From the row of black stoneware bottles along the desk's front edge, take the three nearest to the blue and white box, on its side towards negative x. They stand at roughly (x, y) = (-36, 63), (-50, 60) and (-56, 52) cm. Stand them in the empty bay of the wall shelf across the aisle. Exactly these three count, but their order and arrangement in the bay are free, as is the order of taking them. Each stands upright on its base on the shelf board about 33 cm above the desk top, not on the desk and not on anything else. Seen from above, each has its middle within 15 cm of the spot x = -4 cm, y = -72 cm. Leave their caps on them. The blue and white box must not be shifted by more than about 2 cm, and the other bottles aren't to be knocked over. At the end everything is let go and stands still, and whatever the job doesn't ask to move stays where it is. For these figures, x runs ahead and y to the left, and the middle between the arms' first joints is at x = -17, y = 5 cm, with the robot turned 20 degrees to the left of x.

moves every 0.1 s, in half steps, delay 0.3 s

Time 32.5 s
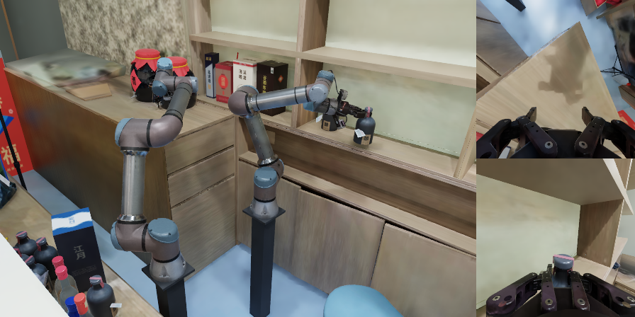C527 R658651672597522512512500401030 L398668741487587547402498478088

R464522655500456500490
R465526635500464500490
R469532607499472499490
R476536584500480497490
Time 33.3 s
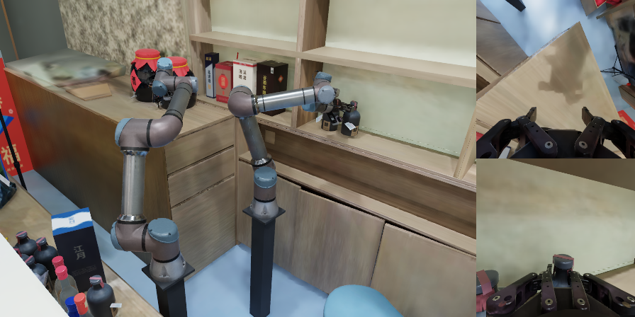C527 R651657712586521547548500412030 L398668741487587547402498478088

R496504507
R496502504
R497502503
hold
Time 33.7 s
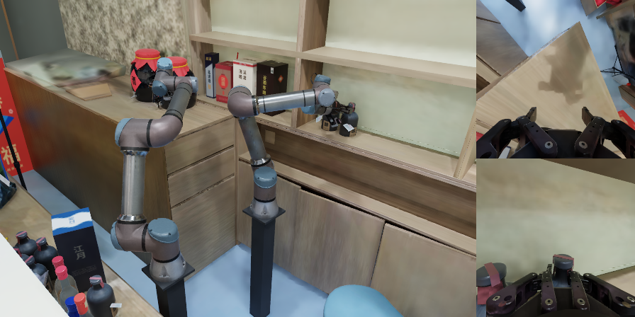C527 R650659714585521548550500413029 L398668741487587547402498478088

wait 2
R497502500500500500539
R497500500500500500540
R488498495500500500540
R477496490500500500540
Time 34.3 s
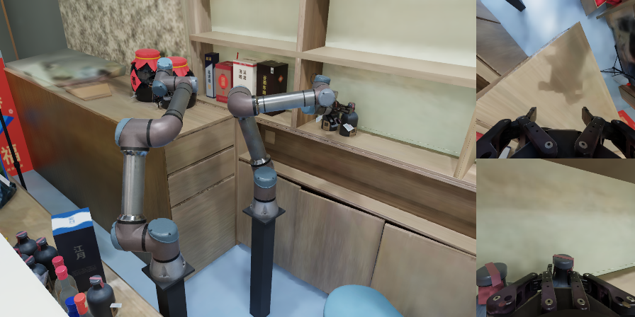C527 R650659714585521549550500413029 L398668741487587547402498478088

R456488471500502500536
R435482456500504500520
R436480430500512500508
R442478411500520500500
